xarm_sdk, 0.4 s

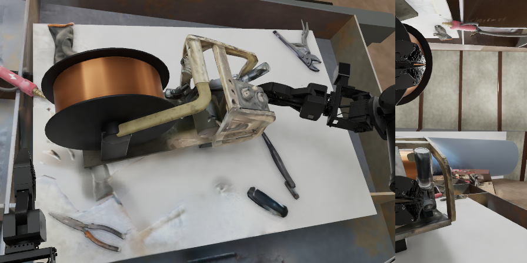R 570 -183 160, 37 87 -32, -12 -29 -95, 0. L 394 331 181, 99 11 -5, 5 1 100, 0. Camera 166 195 850, 37 -27 -89, -9 -96 26
right.set_servo_cartesian([570.3, -183.1, 160.4, -108.6, -0.3, -23.0])
right.set_gripper_position(0)
left.set_servo_cartesian([394.0, 331.0, 181.1, 93.0, 0.2, 96.5])
left.set_gripper_position(0)

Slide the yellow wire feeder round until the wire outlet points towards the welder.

right.set_servo_cartesian([560.8, -174.6, 152.8, -108.4, 1.5, -22.0])
left.set_servo_cartesian([394.2, 331.0, 181.1, 93.0, 0.0, 96.5])
